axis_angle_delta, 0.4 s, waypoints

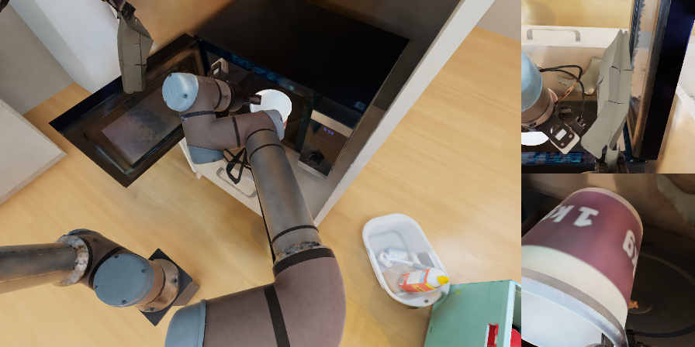R 597 353 538, 77 -5 -64, -17 95 -28, 11. L 391 492 845, 47 0 -88, 0 100 1, 9. Camera 152 7 1094, 38 28 -88, 59 -81 0

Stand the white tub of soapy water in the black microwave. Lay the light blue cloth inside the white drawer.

right position: 4.9 -0.1 -2.0; rotation: -0.66 0.75 0.01 1.8; gripper: 0.0
left position: 0.0 0.0 0.1; rotation: -0.36 -0.92 0.17 0.6; gripper: 0.0
